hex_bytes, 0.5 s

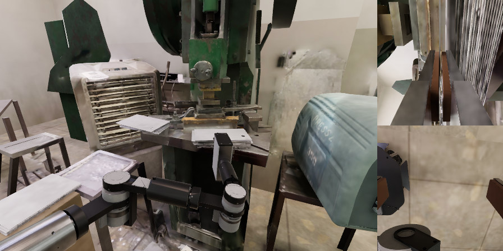R 543 203 -1, 1 100 -1, 94 -1 -33, 74. L 106 310 653, -3 -3 100, -1 100 3, 2. Base. Head 19 20. Camera 358, 0 35 94, 100 0 0

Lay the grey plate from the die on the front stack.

8008008008008008000008068767FB8308197E8C6C800800800800800
